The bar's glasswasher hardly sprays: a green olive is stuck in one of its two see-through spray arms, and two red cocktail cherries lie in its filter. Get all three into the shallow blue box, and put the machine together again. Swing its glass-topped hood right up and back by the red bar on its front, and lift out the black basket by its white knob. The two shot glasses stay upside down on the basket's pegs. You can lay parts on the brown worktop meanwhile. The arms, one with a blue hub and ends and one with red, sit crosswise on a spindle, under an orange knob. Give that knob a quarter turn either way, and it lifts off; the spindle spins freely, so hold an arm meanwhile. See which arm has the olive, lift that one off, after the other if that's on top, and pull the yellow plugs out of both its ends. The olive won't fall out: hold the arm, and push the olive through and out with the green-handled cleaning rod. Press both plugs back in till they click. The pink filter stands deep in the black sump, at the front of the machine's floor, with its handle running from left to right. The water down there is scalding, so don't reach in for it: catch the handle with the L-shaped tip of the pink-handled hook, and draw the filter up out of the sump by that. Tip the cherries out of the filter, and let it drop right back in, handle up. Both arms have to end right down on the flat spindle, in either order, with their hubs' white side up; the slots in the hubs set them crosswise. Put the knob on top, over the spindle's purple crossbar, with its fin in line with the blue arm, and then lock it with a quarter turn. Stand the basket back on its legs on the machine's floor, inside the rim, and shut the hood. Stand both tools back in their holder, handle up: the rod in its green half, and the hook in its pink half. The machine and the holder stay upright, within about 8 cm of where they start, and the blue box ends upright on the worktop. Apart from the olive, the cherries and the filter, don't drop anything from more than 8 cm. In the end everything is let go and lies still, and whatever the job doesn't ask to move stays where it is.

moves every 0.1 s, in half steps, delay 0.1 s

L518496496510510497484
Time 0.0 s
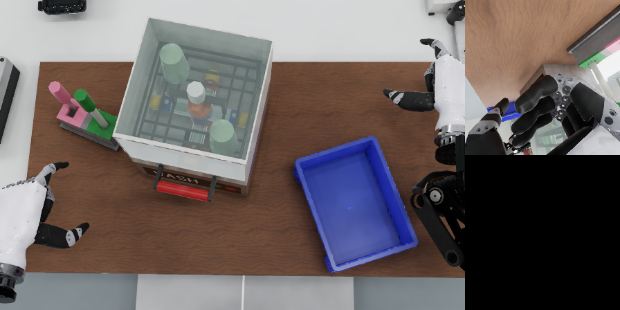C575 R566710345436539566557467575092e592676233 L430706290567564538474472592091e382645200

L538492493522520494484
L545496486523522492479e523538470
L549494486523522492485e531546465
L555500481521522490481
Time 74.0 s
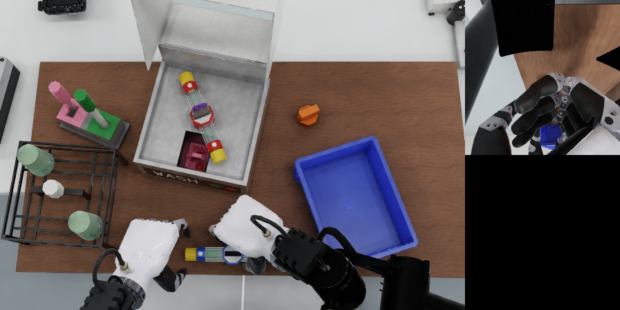C575 R492724269462584462429499571050e582681236 L472725269555583495509500600050e405673196

R502520500 L506520499
R502516500 L506516499
R502510500 L504512500e511504491
R502510500498502500500 L504508500e511504491
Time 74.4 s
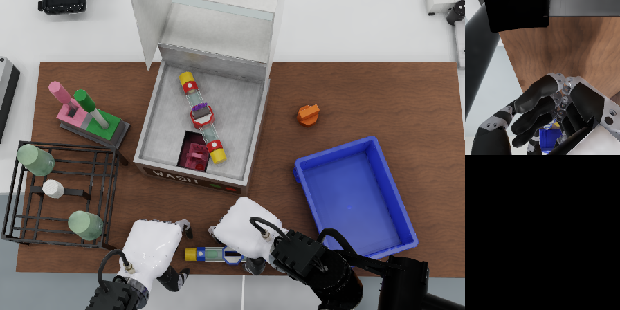C575 R492728269462584462429499571050e582681236 L473728269555583495509500600050e406674196

R502510502 L506512495
R502510500 L504514496500502500500
R502510500 L504512498
R502510500 L502510498
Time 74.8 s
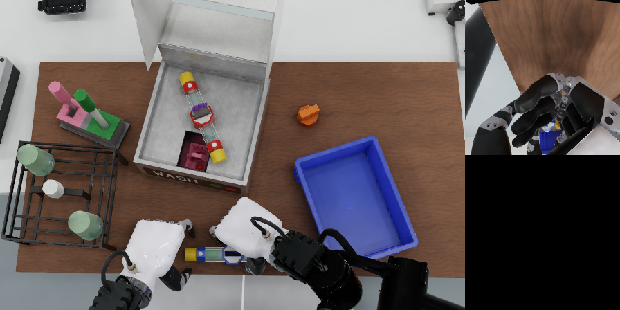C575 R492729269461584462430500571050e582681235 L474730269556583495510500600050e408675195

R502506500500500500460 L502506500500500500460
R502502500500500500460 L502502500500500498460
R502502502500500500468 L502502500500500498482
R502500500500500500468 L502500498500502500484
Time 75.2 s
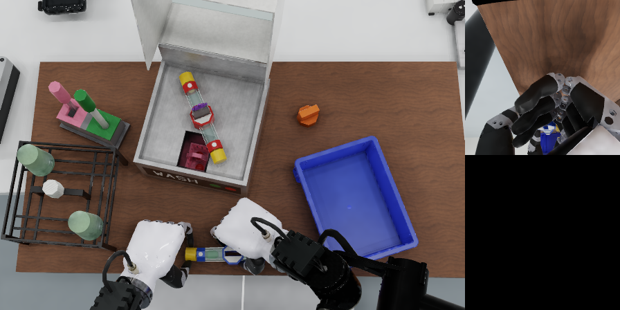C575 R492730269461584462430499571036e582681235 L474731269556583495509500600019e408675195

R502500500500500500468 L502500498500502500484
L502500498500502500484
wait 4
L494500499
L486500499
L482502500
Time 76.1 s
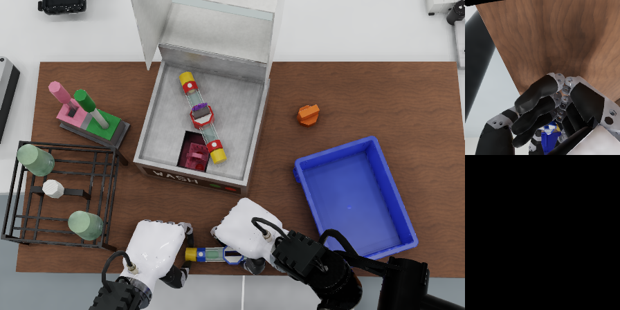C575 R492730269461584462430499571036e582681235 L473731269556583494511499599020e407674195

L480504500
L484504499
L486504499
L490502499
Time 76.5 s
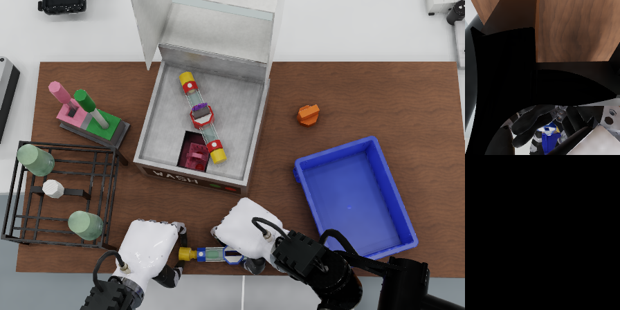C575 R492730269461584462430499571036e582681235 L471731269556583495511499599020e405673195

L488502499
L488502499
L488504499
L492502499
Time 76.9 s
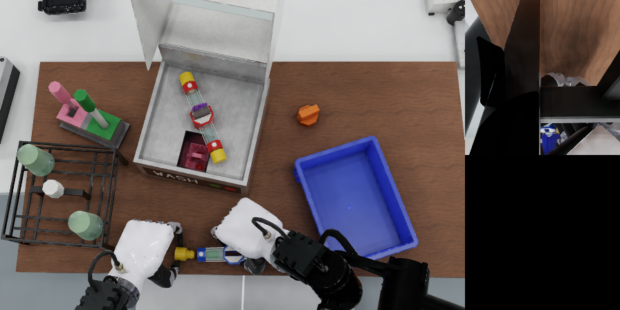C575 R492730269461584462430499571036e582681235 L469731269556583495511499599020e404672195

L494502499
L496502498
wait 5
R502476498 L500500500500498500529
R504450498498502500490 L500500500500498500529
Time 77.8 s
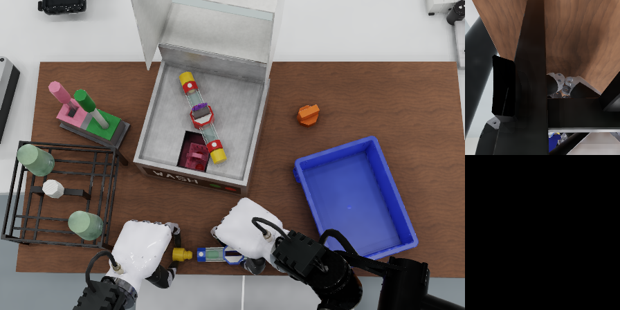C575 R492730269461584462430500571036e583681235 L468731269555583495510500599021e403672195

R516434501497504508490 L503474508502506500519
R528432504493504513490 L505450514504510502505
R553438513487504515490 L501436538511518507500
R564440522486504519490 L499434558513524509500
